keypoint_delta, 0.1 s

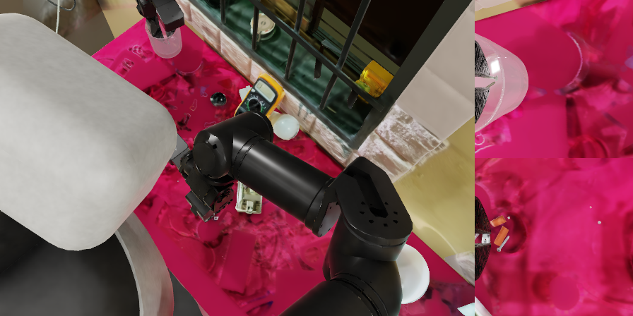R -54 926 211, 0 100 0, 75 0 66, 8. L -187 890 666, 0 100 0, -88 0 -48, 9. Camera 939, 0 94 35, 100 0 0

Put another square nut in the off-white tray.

R502501500506500506494500495 L499501499503500502495500497
